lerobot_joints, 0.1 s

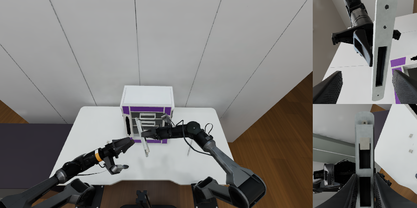R joints 26 71 -55 73 55 -21, 194 -8 353, 8 94 -33, 34 -33 -88, 20. L joints -30 55 -17 47 -57 65, 158 62 353, 37 -89 25, 29 -14 -95, 61. Camera -109 -36 935, 65 -4 -76, -2 -100 3
{"right_j1.pos": 25.6, "right_j2.pos": 70.9, "right_j3.pos": -55.2, "right_j4.pos": 72.8, "right_j5.pos": 54.8, "right_j6.pos": -21.1, "right_grip.pos": 20, "left_j1.pos": -29.9, "left_j2.pos": 55.1, "left_j3.pos": -16.8, "left_j4.pos": 46.7, "left_j5.pos": -57.2, "left_j6.pos": 65.3, "left_grip.pos": 61}

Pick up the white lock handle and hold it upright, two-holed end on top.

{"right_j1.pos": 24.7, "right_j2.pos": 69.4, "right_j3.pos": -56.3, "right_j4.pos": 75.4, "right_j5.pos": 56.5, "right_j6.pos": -19.9, "right_grip.pos": 0, "left_j1.pos": -31.2, "left_j2.pos": 56.3, "left_j3.pos": -16.5, "left_j4.pos": 46.3, "left_j5.pos": -59.6, "left_j6.pos": 66.6, "left_grip.pos": 61}
